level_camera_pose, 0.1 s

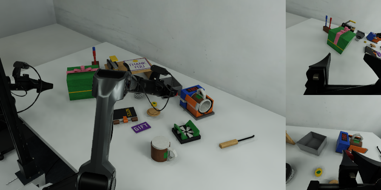R 122 633 1007, 76 45 46, 59 -18 -79, 19. L -430 619 1048, 66 42 63, 74 -22 -63, 100. Camera 738, 0 54 84, 100 1 0
R531658502576545546559482421019 L392655512566542563574478437100

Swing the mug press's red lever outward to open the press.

R531659502576546546559481421017
